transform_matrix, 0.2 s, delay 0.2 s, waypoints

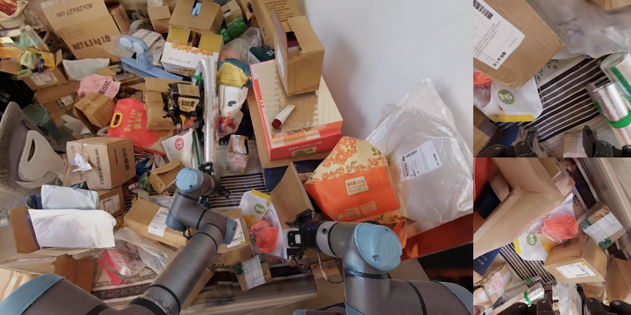R 307 -156 420, 41 25 -88, -77 61 -19, 28. L 578 9 225, 26 -35 -90, 68 72 -9, 55. Camera 148 43 1115, 54 -12 -83, -22 -98 0
right matrix: -0.490 -0.767 0.413 0.307 -0.749 0.614 0.251 -0.156 -0.446 -0.186 -0.875 0.420; gripper: 0.028
left matrix: -0.684 0.683 0.255 0.578 0.594 0.725 -0.348 0.009 -0.423 -0.087 -0.902 0.225; gripper: 0.055

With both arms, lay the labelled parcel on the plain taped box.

right matrix: -0.066 -0.868 0.493 0.369 -0.968 0.175 0.178 -0.107 -0.241 -0.465 -0.852 0.277; gripper: 0.000
left matrix: -0.281 0.938 -0.204 0.472 0.899 0.183 -0.397 0.082 -0.335 -0.295 -0.895 0.190
